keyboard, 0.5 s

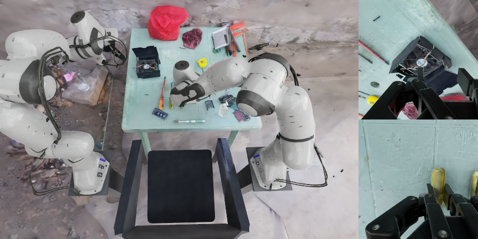R 11 1109 652, 0 100 -1, -100 0 -3, 19. L -332 903 831, 24 94 25, -73 1 68, 55. Camera 1135, 0 90 44, 100 0 0

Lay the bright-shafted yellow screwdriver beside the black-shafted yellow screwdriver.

R> x19 L> x1
